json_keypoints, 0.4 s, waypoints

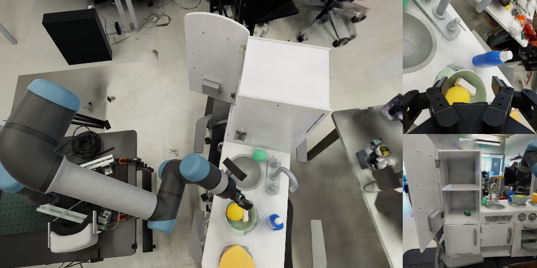R 792 -126 236, 59 -22 -77, 40 -75 53, 66. Camera 633 -270 1133, 3 41 -91, 100 -7 0
{"arm": {"points": [720.7, -99.1, 328.6, 774.8, -93.9, 213.3, 809.4, -157.9, 258.4]}}

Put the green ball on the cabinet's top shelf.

{"arm": {"points": [727.6, -88.7, 322.2, 780.5, -76.6, 206.8, 816.1, -143.0, 248.2]}}
